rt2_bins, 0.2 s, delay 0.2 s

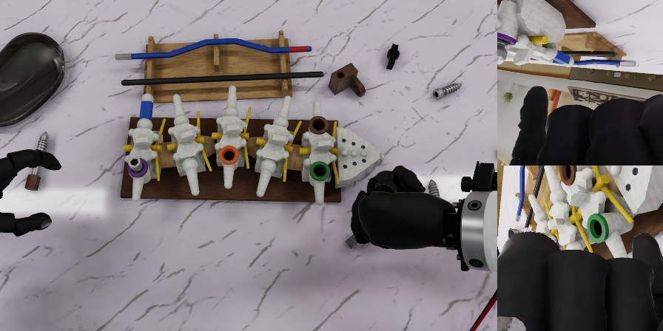R 336 -169 93, 50 -8 -86, -9 -100 5, 35, tips -21 -118 210, -11 -160 203, -24 -125 103, -9 -127 94, 10 -120 89. L 340 282 110, 1 -79 -61, 98 -12 18, 54, tips -23 125 203, -12 187 196, -15 136 94, 0 136 82, 16 127 79. Camera 151 -2 700, 35 2 -93, 0 -100 -2

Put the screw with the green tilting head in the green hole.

0 124 101 120 133 135 133 149 128 128 128 128 128 128 128 128 128 128 128 128 128 128 128 128 128 128 128 128 128 103 128 128 128 128 128 128 128 128 128 128 128 128 128 128 128
